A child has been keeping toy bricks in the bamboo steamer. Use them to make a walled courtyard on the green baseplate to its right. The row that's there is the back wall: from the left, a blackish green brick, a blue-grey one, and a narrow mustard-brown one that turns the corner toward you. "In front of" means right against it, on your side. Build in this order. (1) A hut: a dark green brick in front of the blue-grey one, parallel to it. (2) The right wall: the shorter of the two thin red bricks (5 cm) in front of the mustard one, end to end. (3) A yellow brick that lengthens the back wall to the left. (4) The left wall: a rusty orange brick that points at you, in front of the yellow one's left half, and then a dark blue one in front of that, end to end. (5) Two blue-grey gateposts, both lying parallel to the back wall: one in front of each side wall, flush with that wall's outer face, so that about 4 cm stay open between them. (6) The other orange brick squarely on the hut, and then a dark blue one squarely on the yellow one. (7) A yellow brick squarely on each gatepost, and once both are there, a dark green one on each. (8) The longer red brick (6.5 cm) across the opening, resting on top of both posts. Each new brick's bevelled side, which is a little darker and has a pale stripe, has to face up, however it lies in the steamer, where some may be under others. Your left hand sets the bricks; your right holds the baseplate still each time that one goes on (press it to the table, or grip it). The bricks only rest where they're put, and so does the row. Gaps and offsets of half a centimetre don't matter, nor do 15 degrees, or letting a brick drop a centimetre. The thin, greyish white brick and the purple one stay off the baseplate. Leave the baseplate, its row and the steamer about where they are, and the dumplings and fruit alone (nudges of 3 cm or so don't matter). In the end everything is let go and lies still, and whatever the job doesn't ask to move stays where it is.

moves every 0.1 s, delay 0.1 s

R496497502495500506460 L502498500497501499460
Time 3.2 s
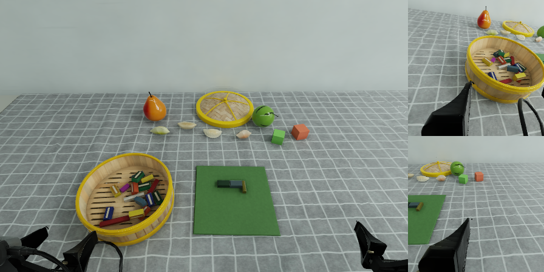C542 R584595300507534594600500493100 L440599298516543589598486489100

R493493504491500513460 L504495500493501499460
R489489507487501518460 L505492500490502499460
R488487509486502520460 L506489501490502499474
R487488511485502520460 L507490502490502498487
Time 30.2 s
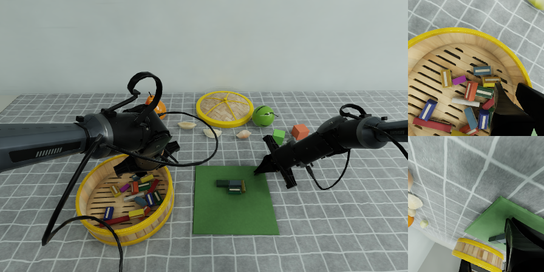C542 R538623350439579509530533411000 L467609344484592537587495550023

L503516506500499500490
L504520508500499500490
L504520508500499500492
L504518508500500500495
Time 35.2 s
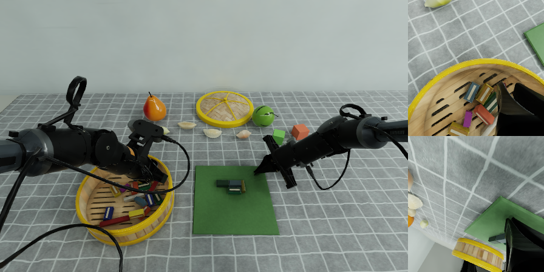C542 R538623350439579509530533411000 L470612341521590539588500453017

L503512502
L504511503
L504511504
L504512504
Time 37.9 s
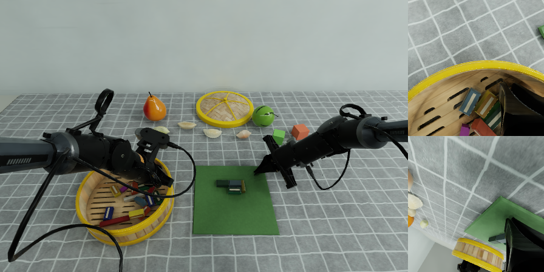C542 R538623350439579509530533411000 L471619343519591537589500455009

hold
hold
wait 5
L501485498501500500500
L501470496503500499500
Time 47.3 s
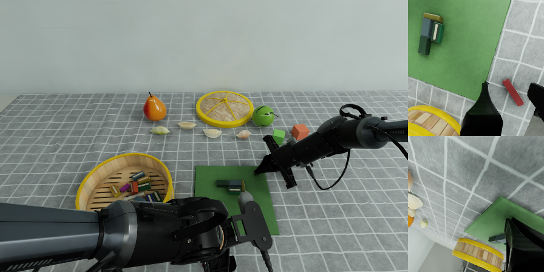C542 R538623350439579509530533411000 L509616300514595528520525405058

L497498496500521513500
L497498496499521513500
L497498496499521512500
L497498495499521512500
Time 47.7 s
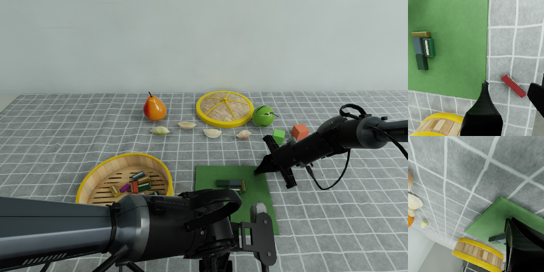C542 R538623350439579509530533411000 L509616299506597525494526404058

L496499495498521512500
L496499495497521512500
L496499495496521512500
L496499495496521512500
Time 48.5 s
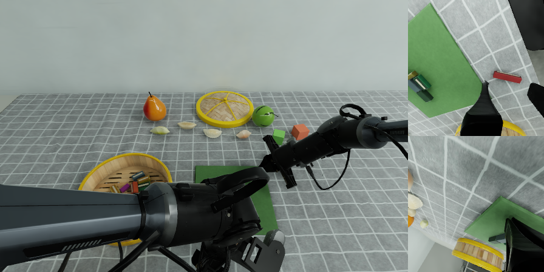C542 R538623350439579509530533411000 L508615296493598518445512417058

L494502497493520511500
L494502498495513507500
L495501500497506504500
L496500501
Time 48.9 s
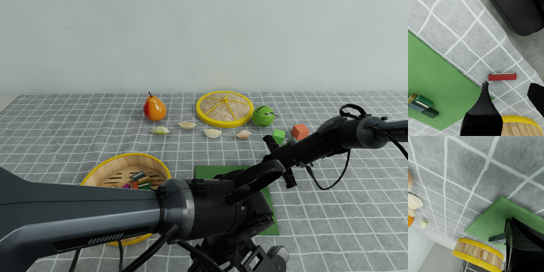C542 R538623350439579509530533411000 L507615294487598514428501430058

L497500502
L497501502
L497501501
L497501501
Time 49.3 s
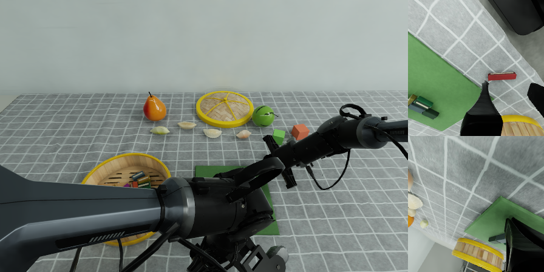C542 R538623350439579509530533411000 L507615295487598514428500431058

L498500500
hold
hold
hold
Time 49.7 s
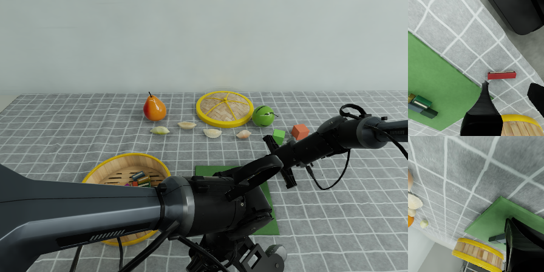C542 R538623350439579509530533411000 L506615295486598513429499430058

hold
L497507500500495500500
L494514500500489500500
L495514500500490500500
L497513500500493499500
L500509501
L501511501
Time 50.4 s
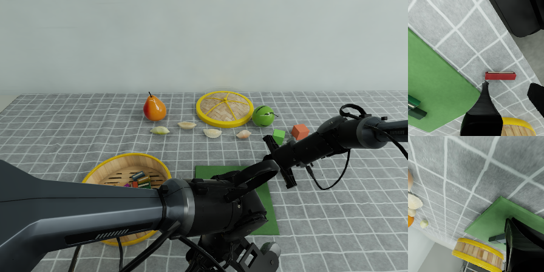C542 R538623350439579509530533411000 L504618295484598512435498424058

L500513501
L500511500
L500511500
L500510501
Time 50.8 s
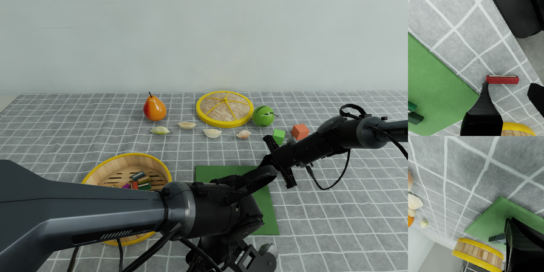C542 R538623350439579509530533411000 L504620295484598511435498424058

L500511501
L500512501
L500512501
L500510502
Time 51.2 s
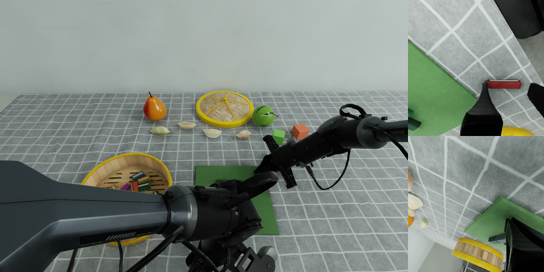C542 R538623350439579509530533411000 L504623295485598511435498424058

L500508501
L500505501
L500504501
L500503501
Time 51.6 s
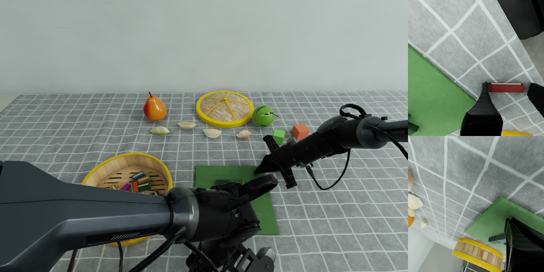C542 R538623350439579509530533411000 L504625295485598511436498424058

L500503501
L500502501
L500502501
hold
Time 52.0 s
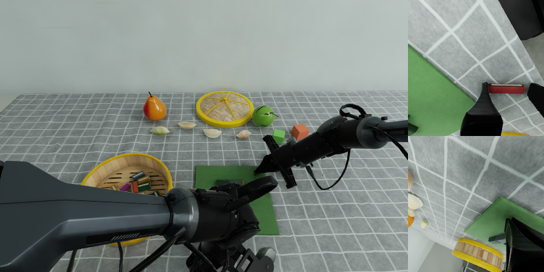C542 R538623350439579509530533411000 L504625295485598511436499423058

L499501501500501500495
L499501501500501501495
L499501500500501501490
L499501499500501501490
L499501500500500501490
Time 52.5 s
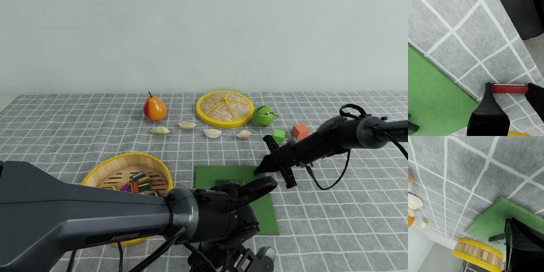C542 R538623350439579509530533411000 L504625295485598511436499423049

L499501500499500500490
L499501500499500500495
L500501499500500501495
L500501500500500501495
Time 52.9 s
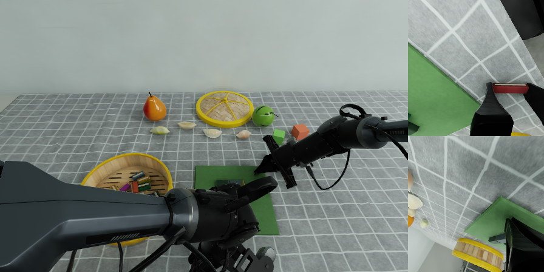C542 R538623350439579509530533411000 L504625295485598511436499423047

L500501500500500500505
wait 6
L501493498500500498500
L503485496501499495500
L503485497504497488500
L504485498508495481500
L508487500509493476500
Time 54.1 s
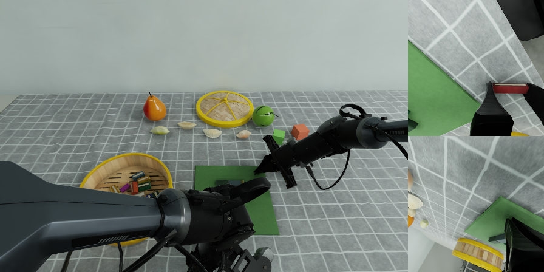C542 R538623350439579509530533411000 L503624295490599513437503422047

L510489502509492474500
L511489503508492473500
L511488504507491472500
L511488504504491472500
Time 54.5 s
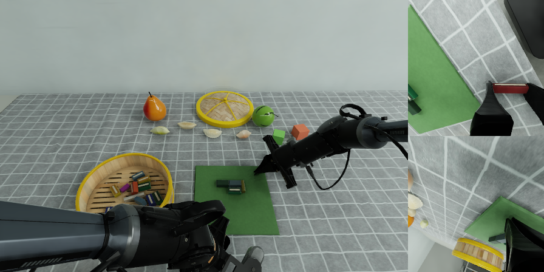C542 R538623350439579509530533411000 L504624294510597520445522420047

L511489503503490472500
L510490503500490472500
L510490502498489472500
L509490503497490473500
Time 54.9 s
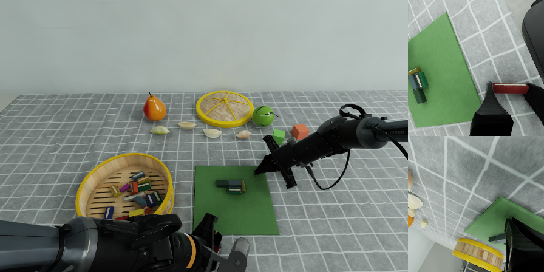C542 R538623350439579509530533411000 L506622295537589525464539415047

L508491503496489474500
L507491502493490474500
L507491500490491474500
L509491500489491475500
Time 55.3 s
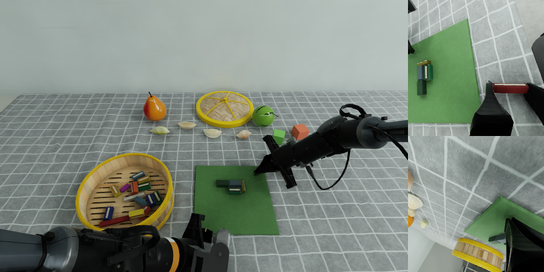C542 R538623350439579509530533411000 L507622296555579527485541410047

L509491502488491475500
L509491503488490476500
L508491502487491477500
L507491502486491478500
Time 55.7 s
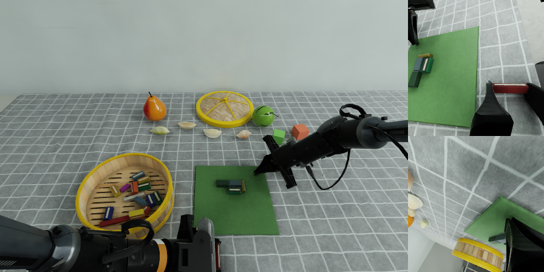C542 R538623350439579509530533411000 L508622296570567524504529404047

L506491502485491478500
L506491502484491478500
L505491502484492479500
L505491502490494485500
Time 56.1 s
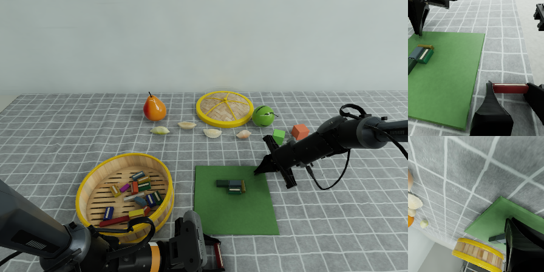C542 R538623350439579509530533411000 L509622296581555521519509402047

L504491502495497491500
L504492501499499495500
L503493502500500497500
L503494502
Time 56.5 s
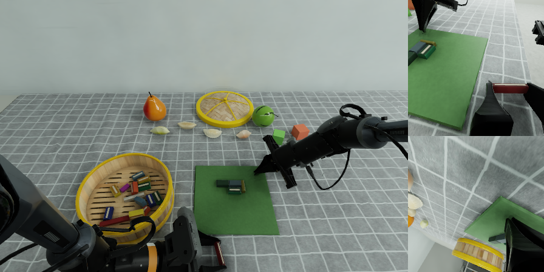C542 R538623350439579509530533411000 L510621296584550520523500403047

L503494502
L502494502
L502495502
L502496502
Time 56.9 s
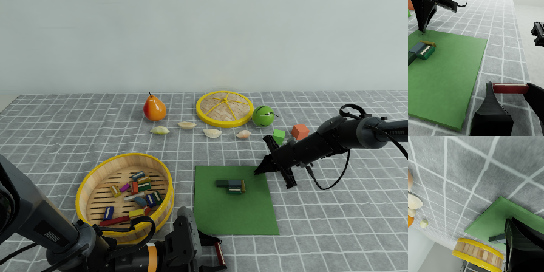C542 R538623350439579509530533411000 L510621296585549520523499403047

L502496501
L501497501
L501497501
L501497502
L501498501
hold
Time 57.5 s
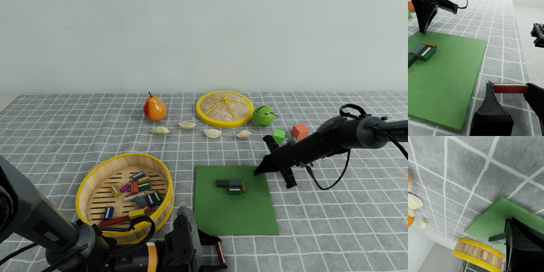C542 R538623350439579509530533411000 L510620296585549520523500403047

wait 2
L501503501501499500500
L501506501
L500506502
L500509500
L500511499
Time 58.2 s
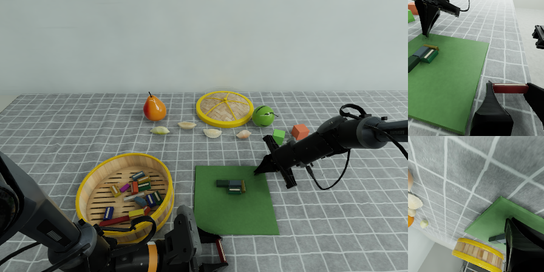C542 R538623350439579509530533411000 L510620297586547521524501403047

L500510499
L500507499
L500505499
L500505499
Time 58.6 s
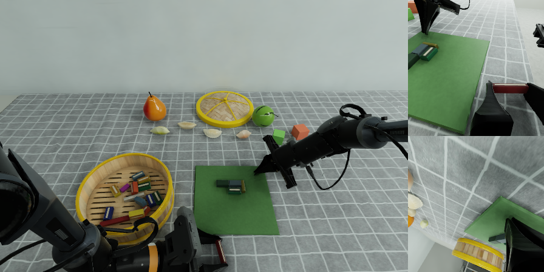C542 R538623350439579509530533411000 L510621297586547522524501403047

L500505499
L500505499
L500504499
L500503499
hold
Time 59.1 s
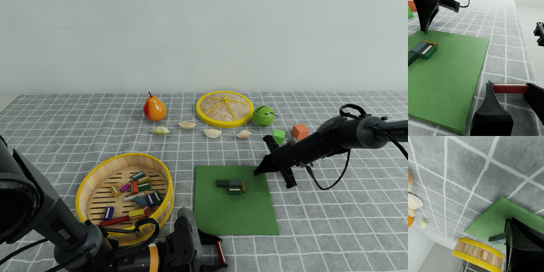C542 R538623350439579509530533411000 L510622297585548521524501403047

hold
hold
hold
L500500500500500500514
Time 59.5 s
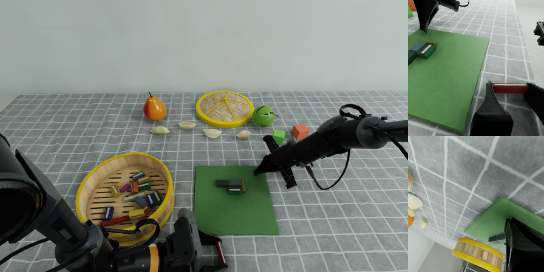C542 R538623350439579509530533411000 L510622297585548521524501403047

L500500500500500500513
L500500500500500499508
hold
hold
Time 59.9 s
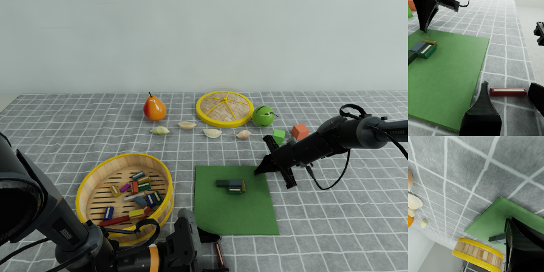C542 R538623350439579509530533411000 L510622297585548521524500403059

hold
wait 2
L495492498498499502500
L491485497495497503500
L491486497489493507500
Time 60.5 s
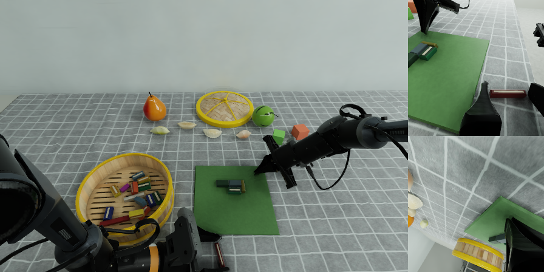C542 R538623350439579509530533411000 L510621298585547522525501403059

L491493495483490510500
L493498495481487512500
L496498498481485512500
L498496500482484511500
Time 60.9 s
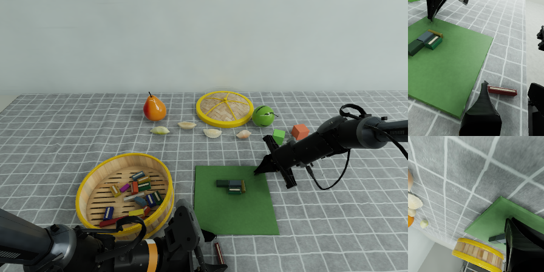C542 R538623350439579509530533411000 L508618296578559522535488407059

L497496501483482511500
L497495501484481510500
L497495501485480510500
L498495501486479510500
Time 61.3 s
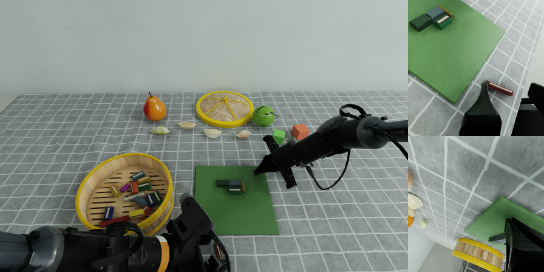C542 R538623350439579509530533411000 L508617297566571524554477419059

L498495501487479510500
L498494500488479510500
L498494500488478509500
L498494499489477509500
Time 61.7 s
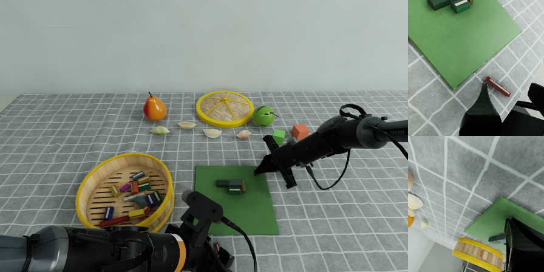C542 R538623350439579509530533411000 L509616297552581527573474437059

L498496499490477510500
L498498499491476511500
L497500499492476511500
L497500499493476511500
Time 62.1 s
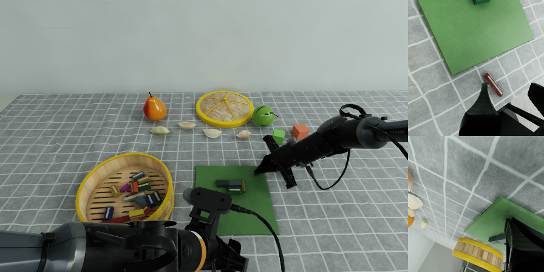C542 R538623350439579509530533411000 L510614297538588528588475460059

L496500499494475511500
L496500499496475511500
L496499499497474511500
L496499499498474511500
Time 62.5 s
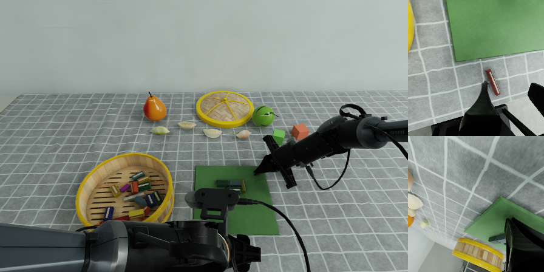C542 R538623350439579509530533411000 L511614297521593530597482486059

L496498500499474512500
L494499500499474512500
L494500500500474512500
L493500499500482509500
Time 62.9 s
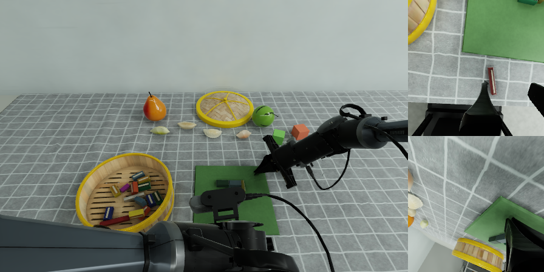C542 R538623350439579509530533411000 L512614297503595532599492513059

L492499499500490506500
L493499499500496503500
L494498499501498503500
L494498499501498502500
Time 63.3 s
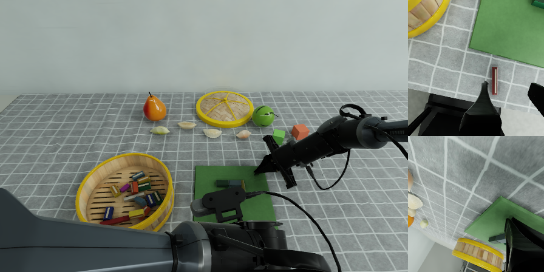C542 R538623350439579509530533411000 L512615297496595532597497523059

L494498499501498502500
L495498500
L496498500
L498499501
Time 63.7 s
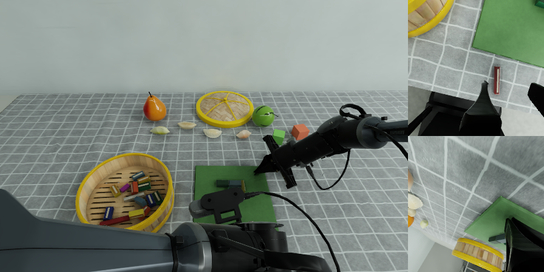C542 R538623350439579509530533411000 L511615297494595532597498525059

hold
hold
hold
hold
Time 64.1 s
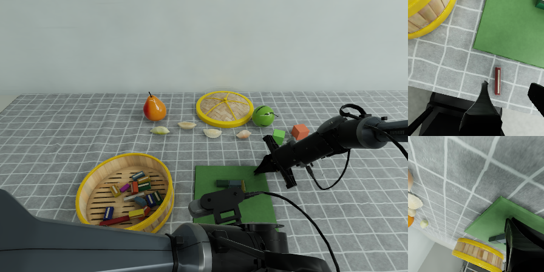C542 R538623350439579509530533411000 L511615297493594533597498525059

hold
L498505498500501501495
L497510496500502501495
L497512497500501501490
L499511499499501500490
L501512501499501499490
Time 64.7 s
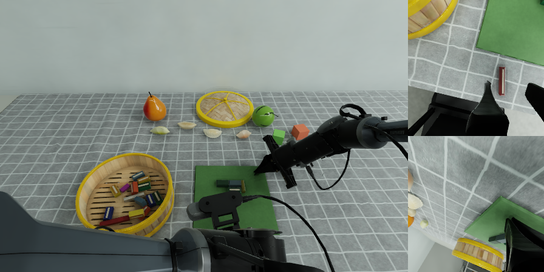C542 R538623350439579509530533411000 L509616296492594533597499524049

L501515502499501500490
L500513502499501500490
L500513503500500500490
L499512504500500500490
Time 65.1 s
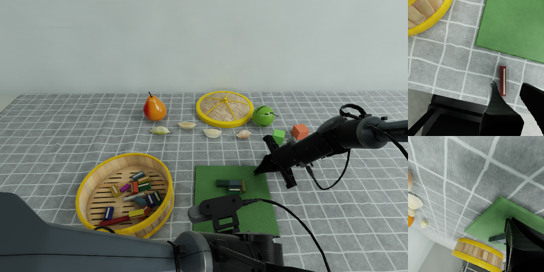C542 R538623350439579509530533411000 L510618296493594533597499523034

L499514504500499500490
L499514504499499500493
L499514504
L499512504
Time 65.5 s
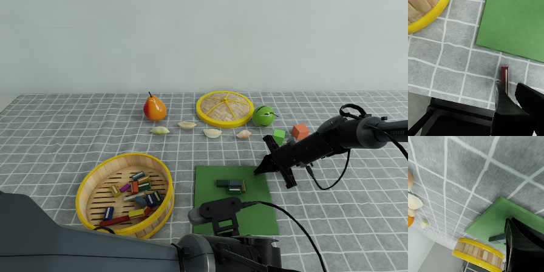C542 R538623350439579509530533411000 L510621296493594533597499523022

L499509503
L500507502
L500506502
L500506502
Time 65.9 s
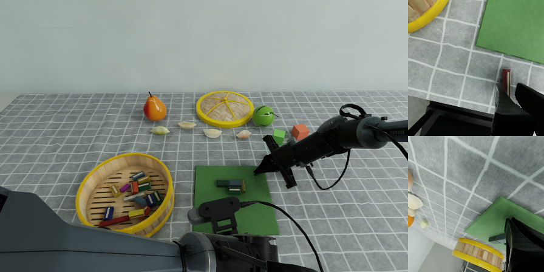C542 R538623350439579509530533411000 L509622297493594533597499523022

L499505502
L499503501
hold
hold
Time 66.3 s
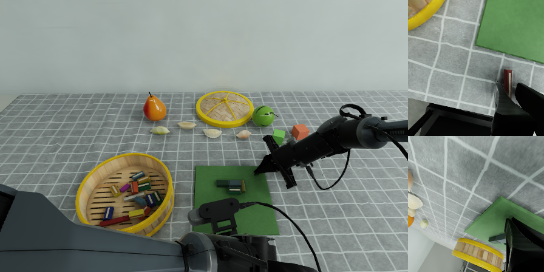C542 R538623350439579509530533411000 L509624297493594532597499523022

hold
L500500500500501500495
L500500500500501500495
L500500500500500500490
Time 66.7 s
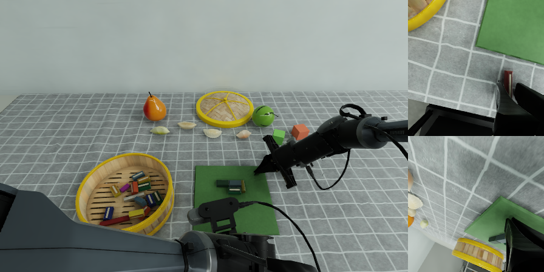C542 R538623350439579509530533411000 L509624298493594532597499523019

L500499500500500500491
L500499500500500500493
L500499500500500500495
L500499500500500500495
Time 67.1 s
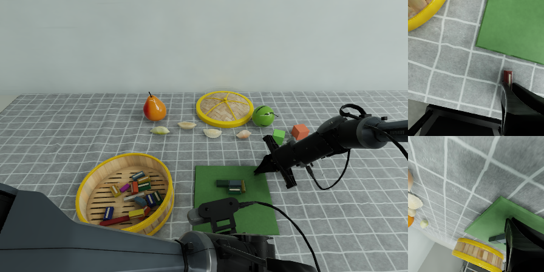C542 R538623350439579509530533411000 L509624298493594532597499523007

L500500500500500500495
L500499500500500500495
L500499500500500500505
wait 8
L504489505500501500500
L508479510501503500500
L515480521501506500500
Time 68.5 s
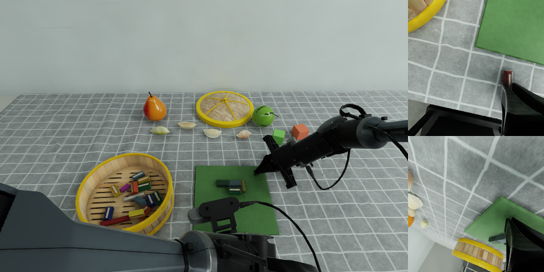C542 R538623350439579509530533411000 L510623298493594532597500522007

L520485530500507499500
L522491537500509500500
L516498527499507501500
L516500527499507501500
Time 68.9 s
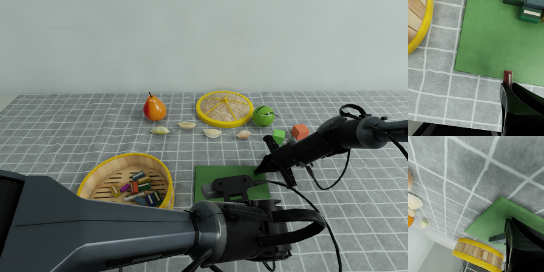C542 R538623350439579509530533411000 L516618308497594534599498515007

L518500528499507501500
L520499530500508501500
L517499527500507501500
L514500522500506500500
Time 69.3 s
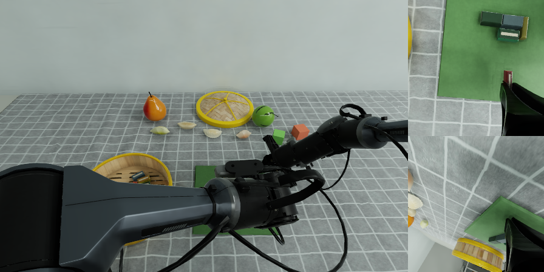C542 R538623350439579509530533411000 L522618318499594534600499507007

L512500518500505500500
L511501514499504500500
L510501511499504500500
L508501509
